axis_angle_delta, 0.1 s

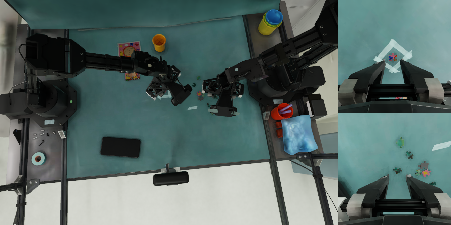R -34 -228 41, 1 0 -100, 22 98 0, 33. L 17 -6 28, 0 0 -100, -64 77 0, 30. Camera -271 -8 861, 21 -1 -98, -10 -100 -1

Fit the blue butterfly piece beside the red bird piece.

right position: 0.0 0.0 0.0; gripper: 3.3
left position: 0.1 -0.3 -0.7; rotation: -0.70 0.00 -0.71 0.8; gripper: 3.1
